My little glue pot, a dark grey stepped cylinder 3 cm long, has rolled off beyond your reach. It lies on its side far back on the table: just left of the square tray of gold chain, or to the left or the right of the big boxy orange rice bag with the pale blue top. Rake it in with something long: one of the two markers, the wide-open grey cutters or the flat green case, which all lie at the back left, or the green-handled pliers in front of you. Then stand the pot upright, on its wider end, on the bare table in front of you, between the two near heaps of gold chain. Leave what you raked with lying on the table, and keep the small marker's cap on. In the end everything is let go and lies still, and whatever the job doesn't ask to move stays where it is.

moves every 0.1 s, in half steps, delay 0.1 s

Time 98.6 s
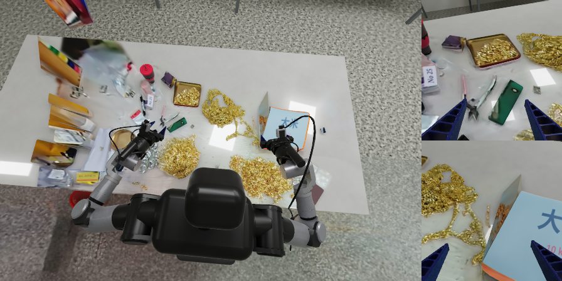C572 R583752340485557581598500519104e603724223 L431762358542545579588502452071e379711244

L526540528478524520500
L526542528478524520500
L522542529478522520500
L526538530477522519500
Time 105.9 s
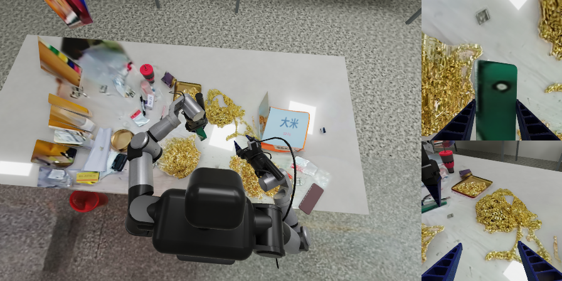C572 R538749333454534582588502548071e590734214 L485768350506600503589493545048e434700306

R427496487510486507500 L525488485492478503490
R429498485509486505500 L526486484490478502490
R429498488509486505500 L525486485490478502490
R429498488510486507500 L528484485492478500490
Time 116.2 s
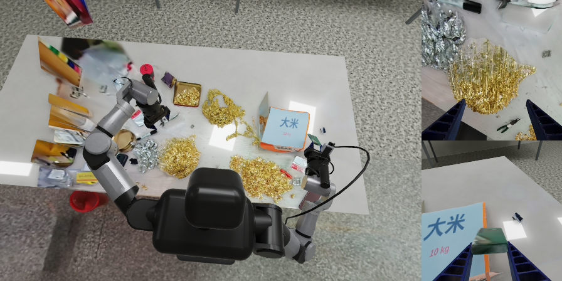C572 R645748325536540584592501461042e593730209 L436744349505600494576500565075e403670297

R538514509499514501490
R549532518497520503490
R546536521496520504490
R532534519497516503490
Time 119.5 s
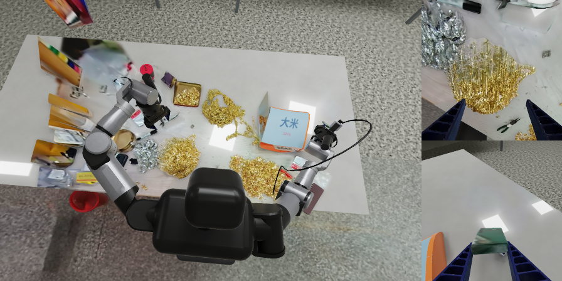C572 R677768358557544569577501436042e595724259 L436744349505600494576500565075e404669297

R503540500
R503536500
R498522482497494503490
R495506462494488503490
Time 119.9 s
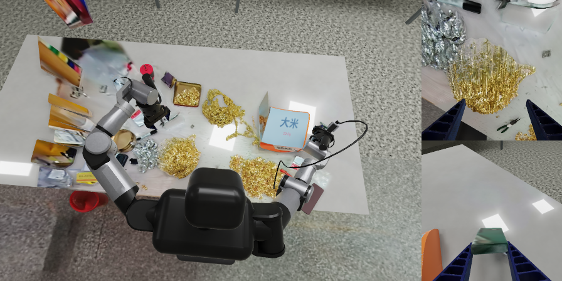C572 R677776359556545569577501437042e596721262 L436744349505600494576500565075e404669297

R499496452494484500490
R493498455494484500490
R494498453494484500490
R492500456496484502490
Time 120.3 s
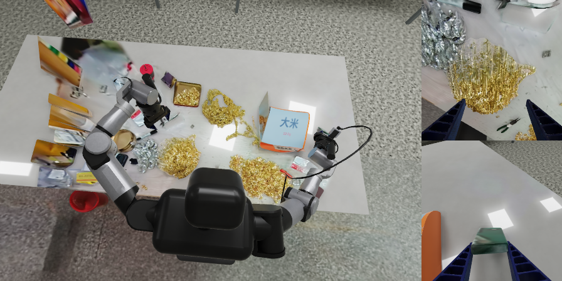C572 R675776350547549573584501445042e600723250 L436744349505600494576500565075e404669297

R493498452494486500490
R489500451494486500490
R489496451496488502490
R490496449496490502490
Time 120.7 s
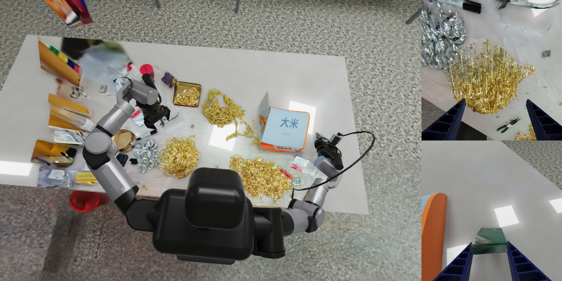C572 R672776340539552576589501454042e604722238 L436744349505600494576500565075e404669297

R487494449494490500490
R487494449494490500490
R484492452494492500490
R483494451493496502490
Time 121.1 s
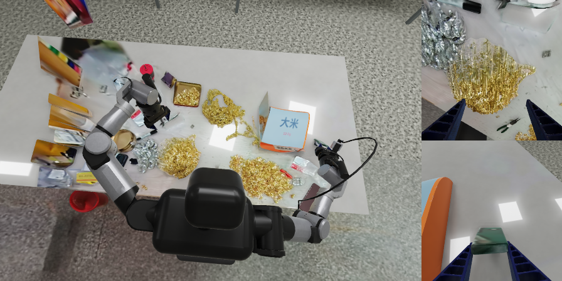C572 R669776329532555577592501461042e605721226 L436744349505600494576500565075e404669297

R482494455493498502490
R483492457494498500490
R485494467
R489498473
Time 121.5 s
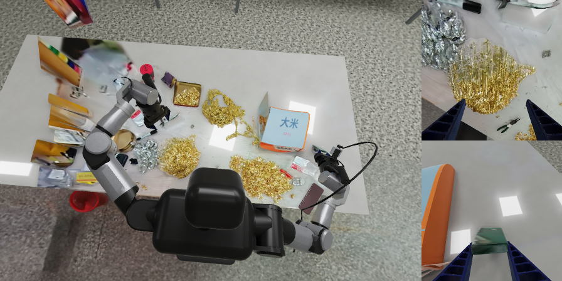C572 R666775321531558575592500462042e605719218 L436744349505600494576500565075e404669297

R495470490
R503440503
R534444502499506499490
R560472488496514502490
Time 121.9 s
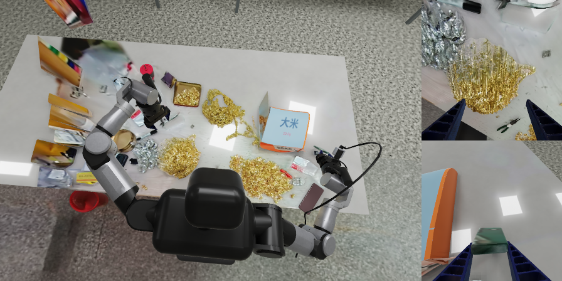C572 R667767319532559574592501460042e607716215 L436744349505600494576500565075e404669297

R549488489496512502490
R549490489499512501490
R562496484497514503490
R565496484496516502490
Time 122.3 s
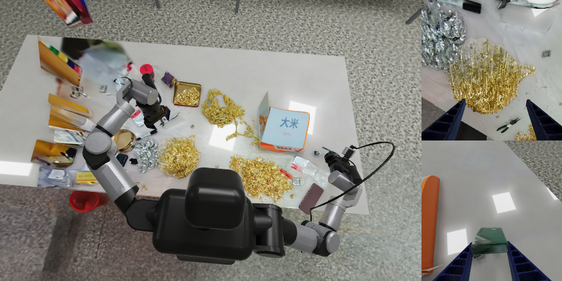C572 R677765317537561570588501453042e609714218 L436744349505600494576500565075e404669297

R541496492497510500490
R529500492497508500490
R534500490497508500490
R532498492499508501490
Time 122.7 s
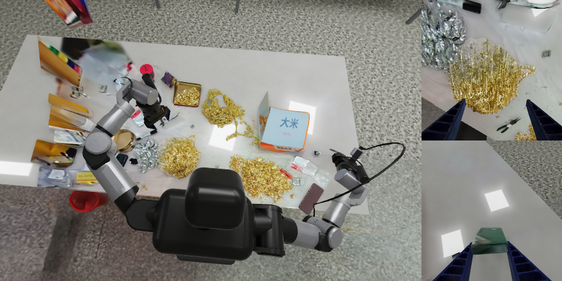C572 R686765314542563566584501446042e611712223 L436744349505600494576500565075e404669297

R525498494499506501490
R521500495497504500490
R517500497
R513498495499504501490
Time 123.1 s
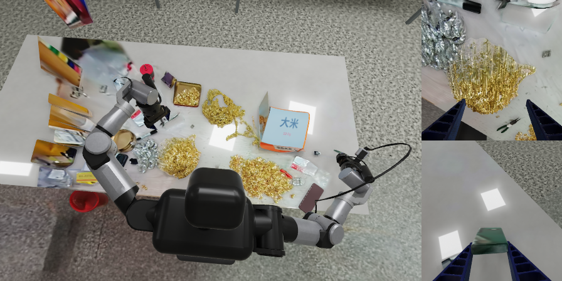C572 R691765313544563563582501442042e612710226 L436744349505600494576500565075e404669297

R513498495
R514498497499502499490
R514500497497504500490
R510498498
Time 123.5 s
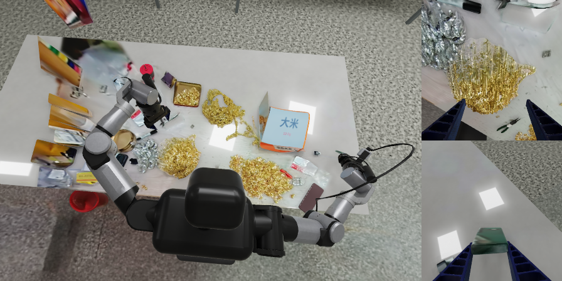C572 R693765312546564562580501440042e613710228 L436744349505600494576500565075e404669297

R504498498
hold
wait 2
R503528500
R503556500500498497490
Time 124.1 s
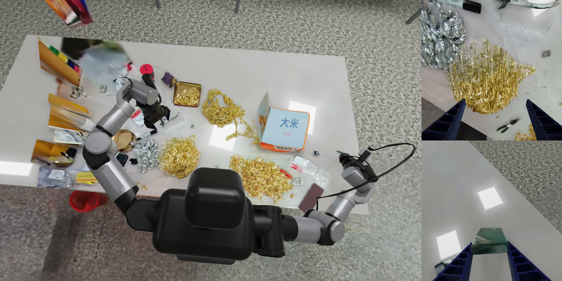C572 R695765312546564561580500440042e612710229 L436744349505600494576500565075e404669297

R488568483
R478560468
R472552463
R466558457
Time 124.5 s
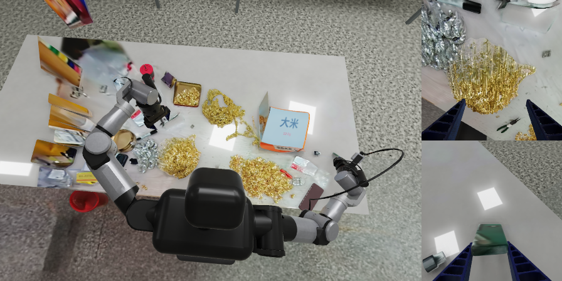C572 R691778308547563562580500440043e609715226 L436744349505600494576500565075e404669297

R476540470
R484538476
R485544481
R484546479
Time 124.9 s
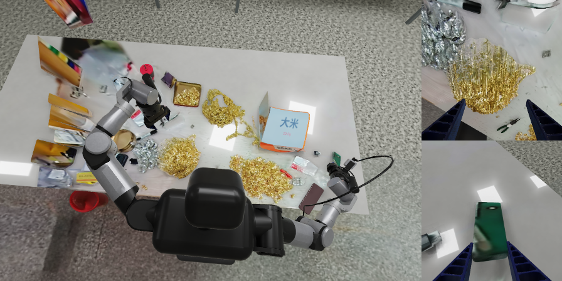C572 R688786303546563562580499440043e606719222 L436744349505600494576500565075e404669297

R488540483
R493536487
R493534490
R496526493
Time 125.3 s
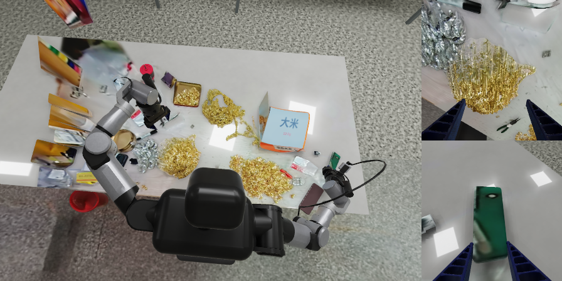C572 R686793300546564562580499440043e604722221 L436744349505600494576500565075e404669297

R496522493
R496514496
R497514497
R497514500
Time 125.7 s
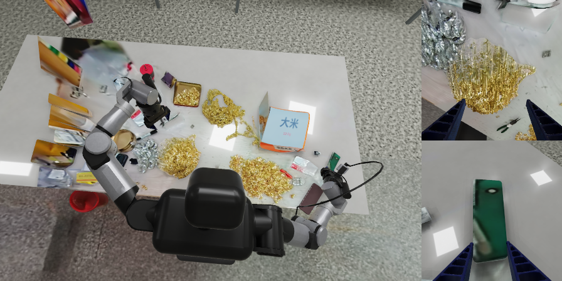C572 R685796299546564562580499440043e603724222 L436744349505600494576500565075e404669297

R496518499
R497516497
R497516497
R497512497500500503518
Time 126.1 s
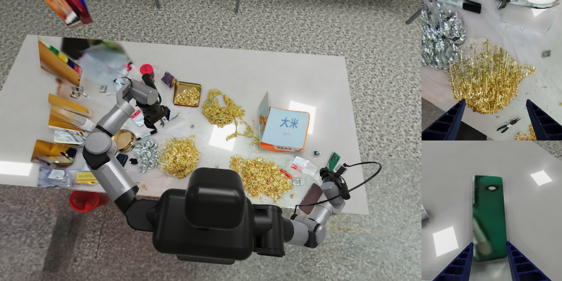C572 R685799299546564562580499440042e603724223 L436744349505600494576500565075e404669297

R496506499500500503518
R497504497500500500515
hold
hold
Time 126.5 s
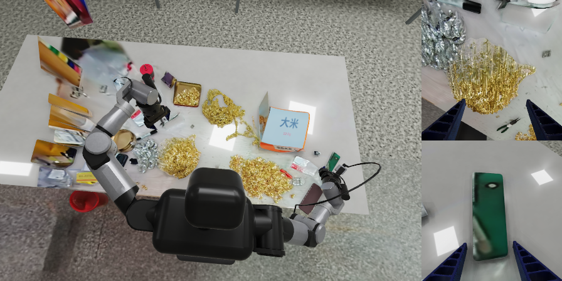C572 R685800299546564562580500440059e603724223 L436744349505600494576500565075e404669297

hold
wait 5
R500456503
R500412503
R488410524496490499500
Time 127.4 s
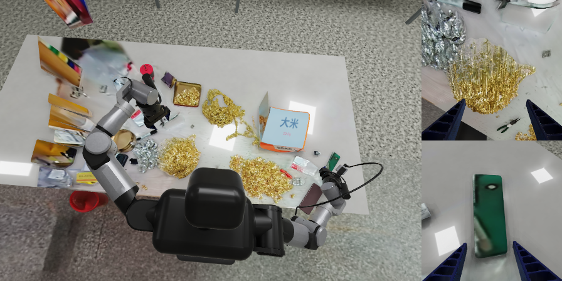C572 R685791299546564562580501439059e604722221 L436744349505600494576500565075e404669297

R473438538493484502500
R463474551490482505500
R459498555489480506500
R459508555492480506500
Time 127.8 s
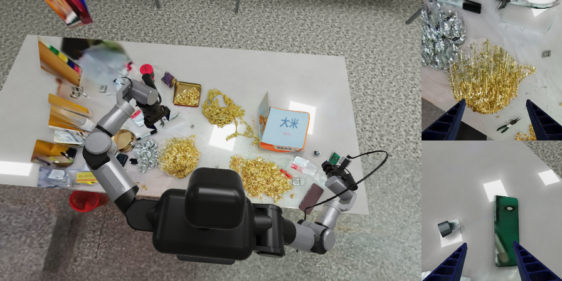C572 R679784307538568563586499449059e607717220 L436744349505600494576500565075e404669297

R478504532494488503500
R482506525494492503500
R481506526494490503500
R480504527494490503500
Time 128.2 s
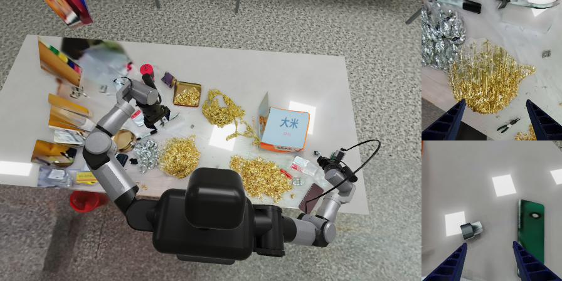C572 R673785316529572563591500458059e609716226 L436744349505600494576500565075e404669297

R486504520494494503500
R489504517496494502500
R490502513497494500500
R492502509
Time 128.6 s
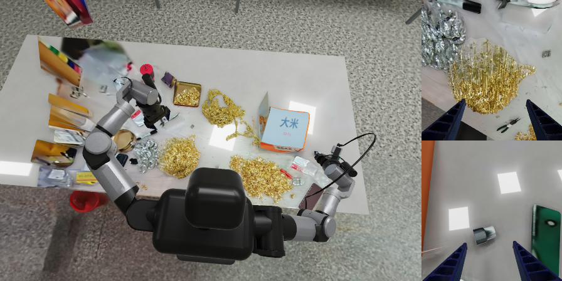C572 R670786319526574562593500462059e609716230 L436744349505600494576500565075e404669297

R493502510499496501500
R492502512497496503500
R493502510496496502500
R495502506
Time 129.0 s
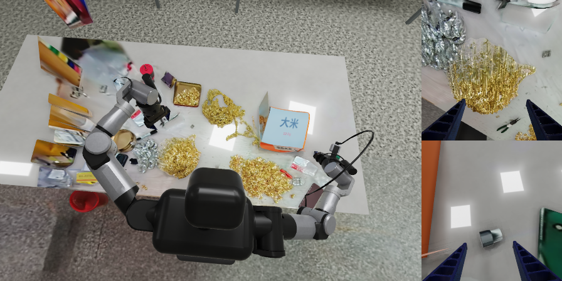C572 R668786321523575562594500465059e609716232 L436744349505600494576500565075e404669297

hold
hold
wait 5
R510524512504500498500
R516548524511500497500
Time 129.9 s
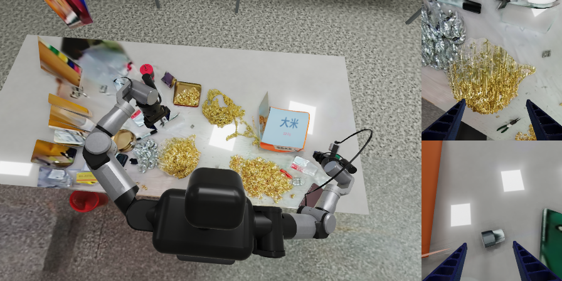C572 R669787322523575562594500466059e609716234 L436744349505600494576500565075e404669297

R509560514508502500500
R504554504
R503536503
R500530500
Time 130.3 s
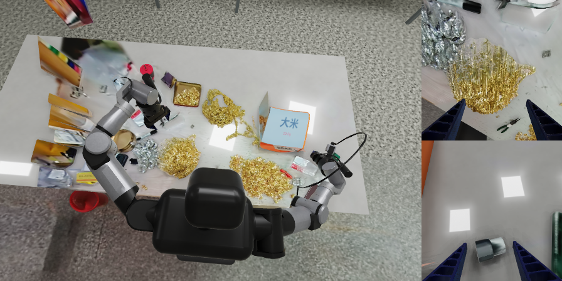C572 R670797325523572565594500467059e606719243 L436744349505600494576500565075e404669297

R503514500501502501460
R500506500501502501460
R500500500500500500460
R500500500500500500462
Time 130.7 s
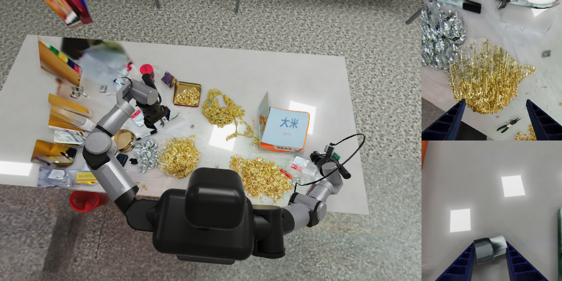C572 R670800325523572565594500466038e605720246 L436744349505600494576500565075e404669297

R500500500500500500462
R500500500500500500462
R500476497
R498450496
R500438494
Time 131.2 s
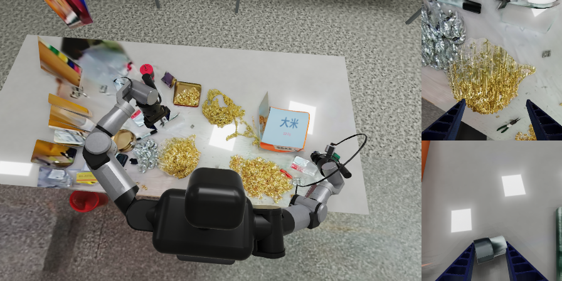C572 R670797325523572565594501465038e605719243 L436744349505600494576500565075e404669297

R496440496
R498466496
R500488500
hold
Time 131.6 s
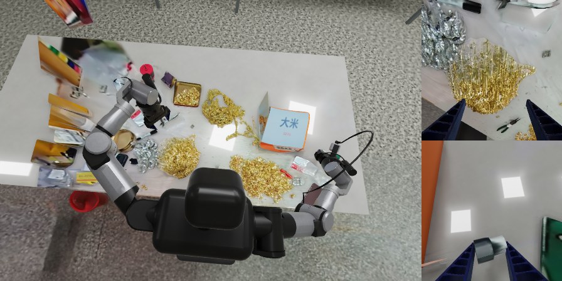C572 R670787324524572566594500466038e608717235 L436744349505600494576500565075e404669297

hold
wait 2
R477488487497492497490
R454474473494484495490
R447464469494480492490
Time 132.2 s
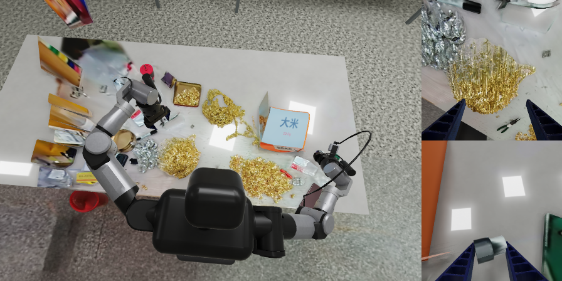C572 R665785321521573565596498471038e609716230 L436744349505600494576500565075e404669297

R464474480497488494490
R463476481497488494490
R451470476496482493490
R444466472494480492490
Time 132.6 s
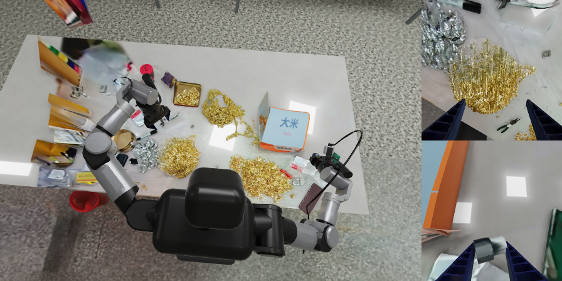C572 R657781317518574565598494480038e609714220 L436744349505600494576500565075e404669297

R465478481497488494490
R459482489496486493490
R443482488494480492490
R435480488494478492490
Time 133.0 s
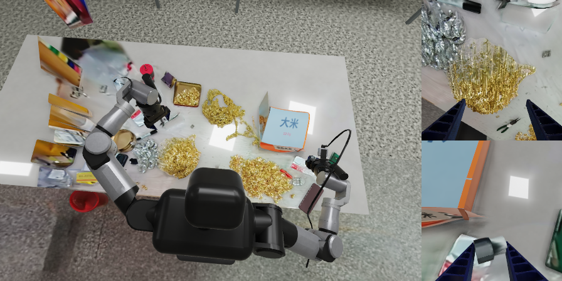C572 R647776313514576564599489492038e609711212 L436744349505600494576500565075e404669297

R436490492491478492490
R431496501491476492490
R426500502493476490490
R426502502493476490490
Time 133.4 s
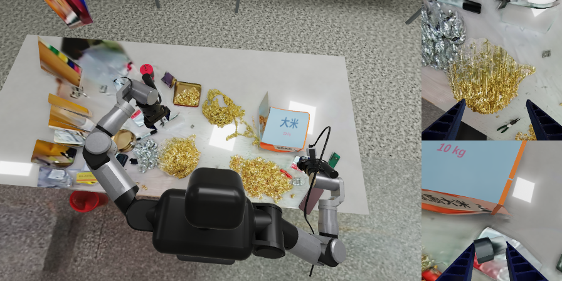C572 R633775312509579561598482509038e609708208 L436744349505600494576500565075e404669297

R424504505493476493490
R425504504493476493490
R455502504496484496490
R455500504496484493490
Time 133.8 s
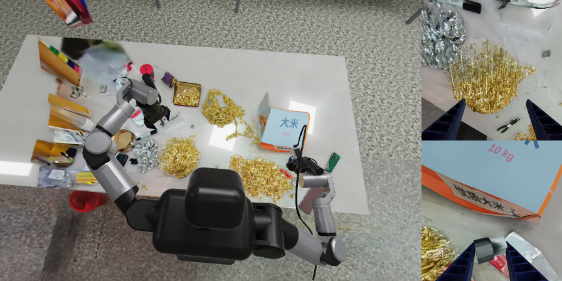C572 R619775312503581558594478525038e610708209 L436744349505600494576500565075e404669297

R439502506493480490490
R422502507493476493490
R453500506496484496490
R455502504496484496490
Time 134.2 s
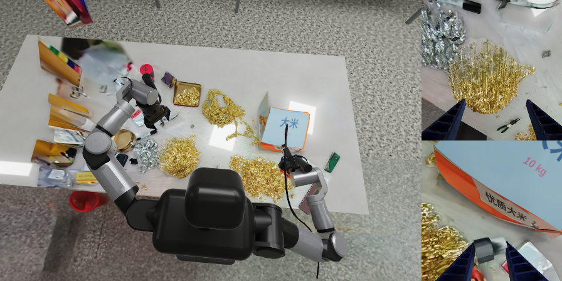C572 R608776313500584555589475538038e611707212 L436744349505600494576500565075e404669297

R441502505494480492490
R424502505494476492490
R452500504496484496490
R455502504496486496490
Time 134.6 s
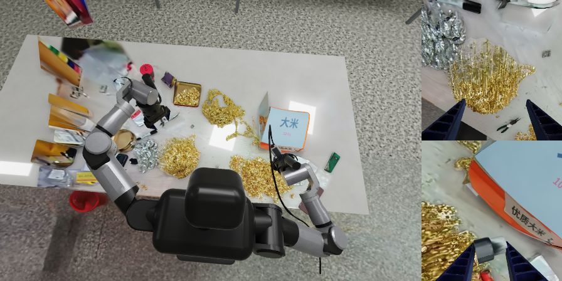C572 R596777313497586551582473551038e612708217 L436744349505600494576500565075e404669297

R441502505494480492490
R424502505493476490490
R455500504496486496490
R453500506496484496490
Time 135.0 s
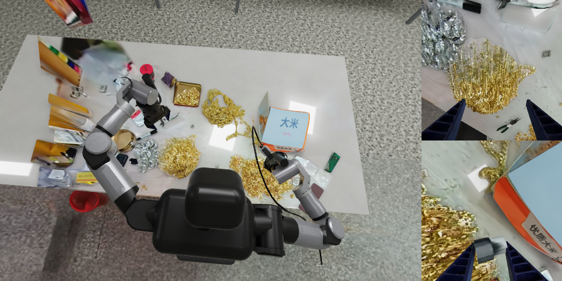C572 R584777314495589546573471562038e612711226 L436744349505600494576500565075e404669297

R439504506494478492490
R422502507493474493490
R453502503496486496490
R455500507497486494490
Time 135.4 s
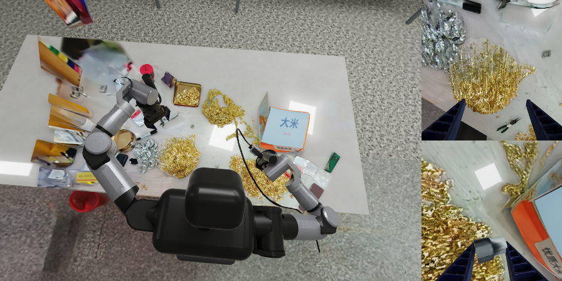C572 R573778315494591542562471573038e610714235 L436744349505600494576500565075e404669297

R439504503493480493490
R422500507493474493490
R455500504497484494490
R455502504497486494490
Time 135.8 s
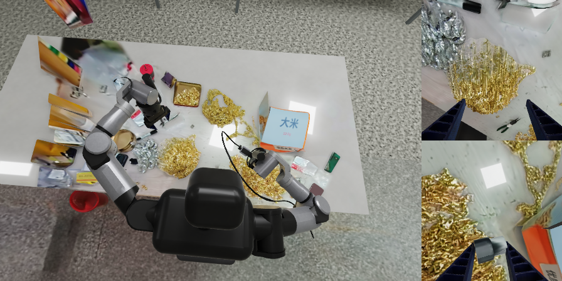C572 R562778315493593537551471581038e606718244 L436744349505600494576500565075e404669297

R441506502494480492490
R425504507493474493490
R459502505494486495490e484494549
R459506505494486495490e483490550
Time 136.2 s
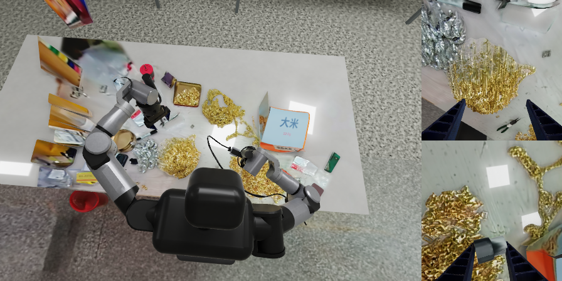C572 R549779316493595532538473588038e599722255 L436744349505600494576500565075e404669297

R445514506494478492490
R432514505494476492490
R438518505493476490490
R437524506491474489490e454488566
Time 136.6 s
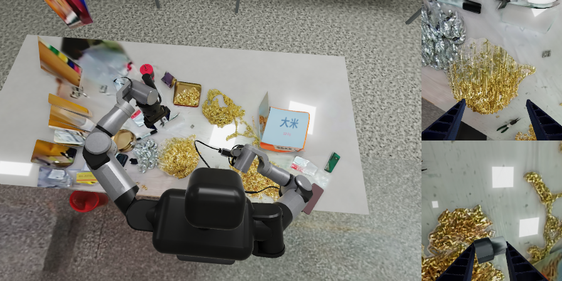C572 R539782316494596527524475594038e593722265 L436744349505600494576500565075e404669297

R442524506493478490490e457480564
R442524509493478490490
R438528508493476490490
R448526506493478490490
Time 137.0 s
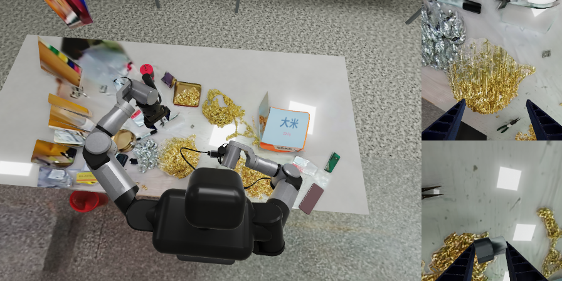C572 R525787317496598520505480598038e583721276 L436744349505600494576500565075e404669297

R466530504496484493490e464486532
R477532504496490496490e477484525
R485530505497492494490
R489518503
